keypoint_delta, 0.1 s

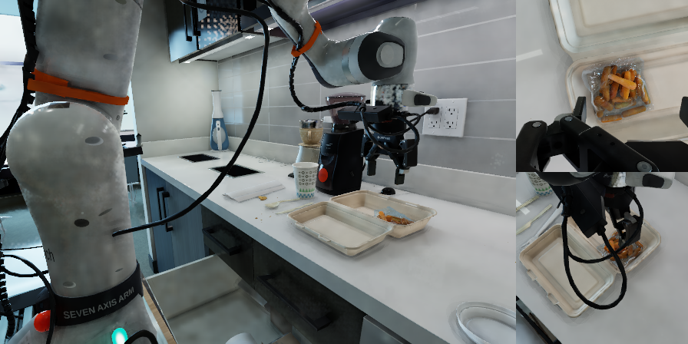R 298 183 654, 0 100 0, -32 0 95, 87. Camera 314, -1 23 97, 100 3 0

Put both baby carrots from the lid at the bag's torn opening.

done
